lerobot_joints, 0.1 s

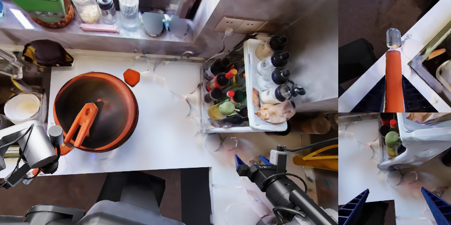R joints 45 -95 -67 -137 -96 64 -63, 336 -314 299, 53 16 -83, 27 -96 -2, 103. L joints 33 88 11 -140 77 94 -107, 54 409 108, -44 20 -87, 40 91 0, 31. Camera 272 107 910, 19 -13 -97, 32 -93 18
{"right_j1.pos": 44.8, "right_j2.pos": -95.1, "right_j3.pos": -67.5, "right_j4.pos": -137.0, "right_j5.pos": -96.4, "right_j6.pos": 63.6, "right_j7.pos": -63.3, "right_grip.pos": 100, "left_j1.pos": 32.8, "left_j2.pos": 88.0, "left_j3.pos": 10.5, "left_j4.pos": -139.7, "left_j5.pos": 77.2, "left_j6.pos": 93.9, "left_j7.pos": -107.0, "left_grip.pos": 30}

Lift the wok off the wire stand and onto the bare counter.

{"right_j1.pos": 44.8, "right_j2.pos": -95.1, "right_j3.pos": -67.5, "right_j4.pos": -137.0, "right_j5.pos": -96.4, "right_j6.pos": 63.6, "right_j7.pos": -63.3, "right_grip.pos": 100, "left_j1.pos": 34.3, "left_j2.pos": 90.3, "left_j3.pos": 11.5, "left_j4.pos": -137.9, "left_j5.pos": 77.3, "left_j6.pos": 91.8, "left_j7.pos": -103.4, "left_grip.pos": 0}
